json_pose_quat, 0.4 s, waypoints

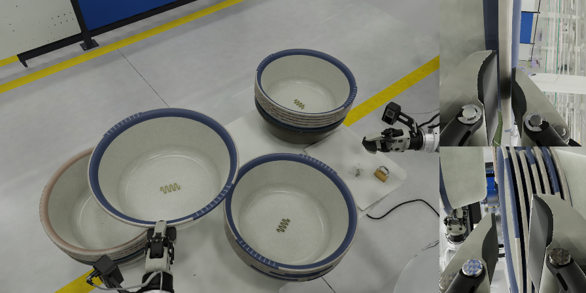R 449 -316 225, 62 78 -13, -7 -10 -99, 20. L 477 351 373, 85 -51 -12, 11 -6 99, 8. Camera 145 430 1043, 51 -35 -78, -56 -83 0
{"right": {"position": [0.449, -0.316, 0.225], "rotation": [0.624, -0.710, 0.244, -0.219], "gripper": 0.020}, "left": {"position": [0.477, 0.351, 0.373], "rotation": [0.577, 0.651, 0.372, 0.325], "gripper": 0.008}}

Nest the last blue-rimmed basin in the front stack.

{"right": {"position": [0.521, -0.388, 0.218], "rotation": [0.553, -0.635, 0.409, -0.353]}, "left": {"position": [0.415, 0.264, 0.372], "rotation": [0.637, 0.721, 0.205, 0.179], "gripper": 0.000}}
